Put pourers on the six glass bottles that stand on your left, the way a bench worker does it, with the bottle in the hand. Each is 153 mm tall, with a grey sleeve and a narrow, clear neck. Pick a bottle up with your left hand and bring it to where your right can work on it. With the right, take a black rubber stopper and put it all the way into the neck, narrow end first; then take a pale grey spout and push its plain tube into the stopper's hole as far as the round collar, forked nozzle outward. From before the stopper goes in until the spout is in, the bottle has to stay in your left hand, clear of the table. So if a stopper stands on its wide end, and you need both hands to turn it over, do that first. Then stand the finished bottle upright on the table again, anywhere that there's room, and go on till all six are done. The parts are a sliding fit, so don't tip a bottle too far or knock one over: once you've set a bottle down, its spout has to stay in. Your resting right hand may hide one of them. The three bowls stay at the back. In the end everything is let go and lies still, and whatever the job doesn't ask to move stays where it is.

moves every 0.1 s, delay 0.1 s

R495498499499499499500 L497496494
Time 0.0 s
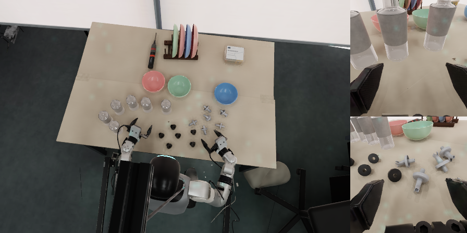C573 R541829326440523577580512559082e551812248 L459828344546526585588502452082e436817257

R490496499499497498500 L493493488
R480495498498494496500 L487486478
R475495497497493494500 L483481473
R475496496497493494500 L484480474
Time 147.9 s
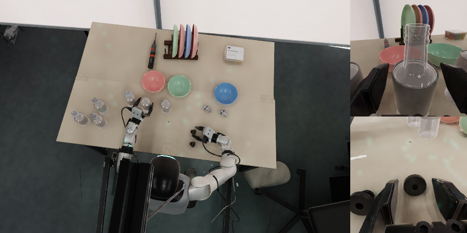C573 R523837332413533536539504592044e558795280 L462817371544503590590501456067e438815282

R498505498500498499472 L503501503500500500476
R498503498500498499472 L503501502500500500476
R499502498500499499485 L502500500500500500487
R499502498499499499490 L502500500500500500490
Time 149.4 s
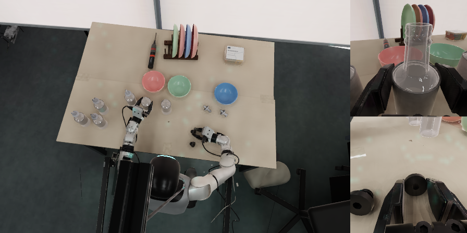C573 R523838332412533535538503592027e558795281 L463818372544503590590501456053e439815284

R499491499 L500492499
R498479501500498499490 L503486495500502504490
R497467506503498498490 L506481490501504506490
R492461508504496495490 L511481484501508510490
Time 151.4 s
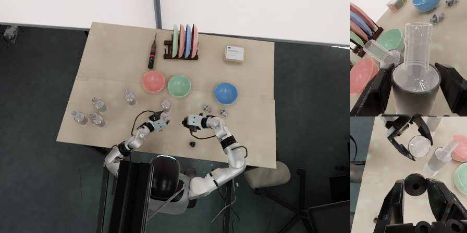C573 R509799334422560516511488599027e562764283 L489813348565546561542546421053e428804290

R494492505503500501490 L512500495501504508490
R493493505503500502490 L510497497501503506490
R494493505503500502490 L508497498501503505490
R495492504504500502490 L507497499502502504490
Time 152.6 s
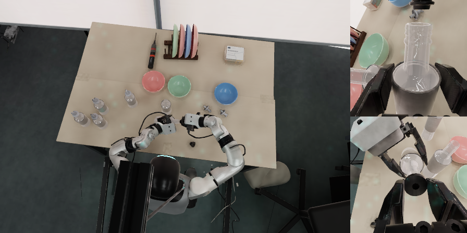C573 R506800335422561516511487599027e561765285 L498816343562559552523550416053e433800298

R498492503503500502490 L500492505503499498490
R498492502503500502490 L501492505503499498490
R499494501 L501492505503499498490
R499497501 L500496503
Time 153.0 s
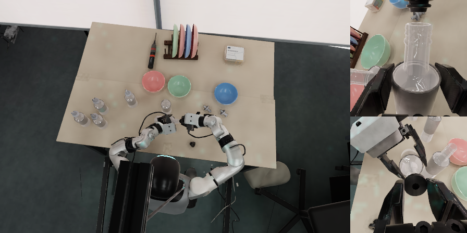C573 R506798336422560517511486598027e561765285 L498814344563557553523551417053e433800299

L499498502
hold
hold
hold
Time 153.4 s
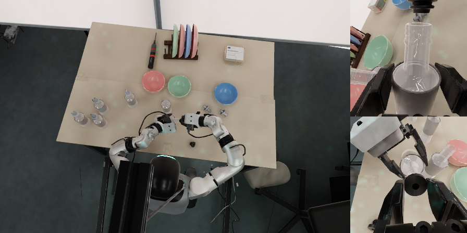C573 R506798336421559518511485598027e561764285 L498814344562556554524552418053e433800299

hold
R500500500
R499502501
R498502501
R498503501
R499504501
R499505500
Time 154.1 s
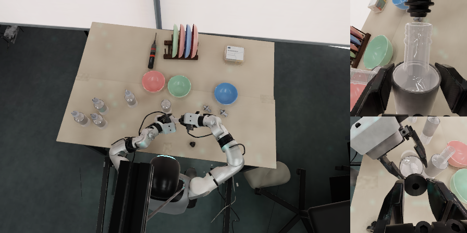C573 R505798336421559518511485598027e560765285 L498814344562556554524552418053e433800299

R497506501
R496507501
R496508500
R496508500
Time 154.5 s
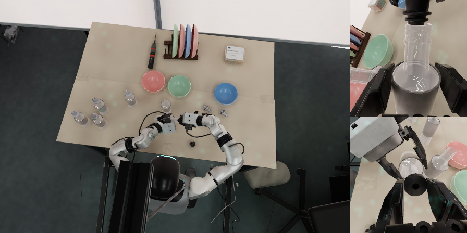C573 R504799337421558518511484598027e560765286 L497814344562557554524552418053e433800299

R495508500
R494508500
R494508500
R494507501
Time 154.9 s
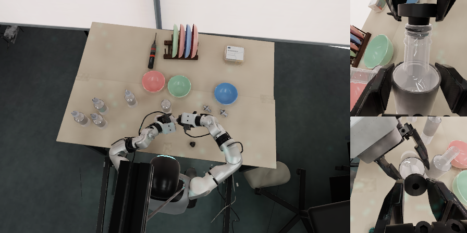C573 R502801337421559518512485598027e559766287 L498814344562556554525552418053e433800299

R495507501
R497505500
R498503499
R499503499 L502499499
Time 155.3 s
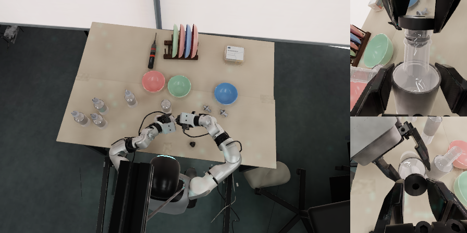C573 R501802337421559518512485598027e558767288 L497814344562557555525552418053e433800299

R499503499
R499503499
R499503499
R499502499
hold
L501498500
R500502500500500500516 L501498500
R500501500500500500516
R500501500499500500510
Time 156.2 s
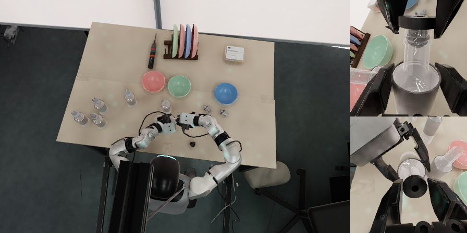C573 R500802337421558518511485598036e558767288 L499813344564556553523552418053e433800299

L493504504499496502490
L494504503499497502490
L495502503
R506496499 L498501502
